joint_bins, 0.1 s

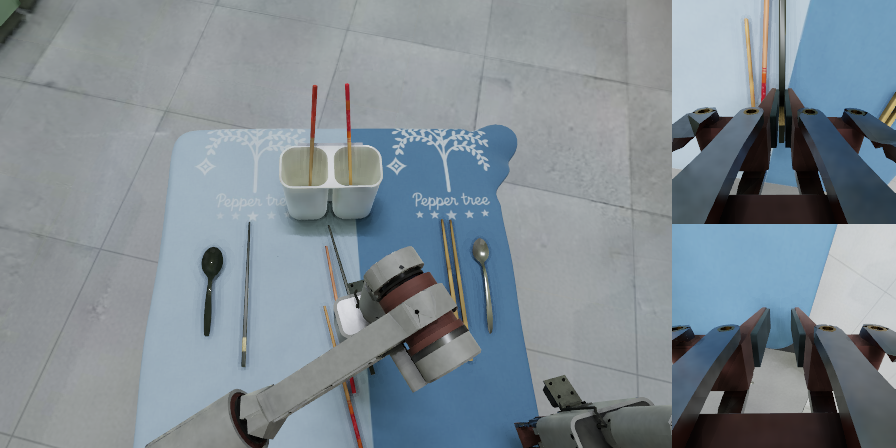R joints 133 -86 -127 -96 34 126 36, 354 -131 68, 0 0 -100, 21 -98 0, 19. L joints -121 -96 147 -89 -25 110 -77, 476 84 59, 0 -1 -100, 24 -97 1, 5. Camera 370 145 718, 40 -4 -92, -4 -100 3

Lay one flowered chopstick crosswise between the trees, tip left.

131 116 123 140 123 124 132 62 132 136 122 115 128 133 142 0
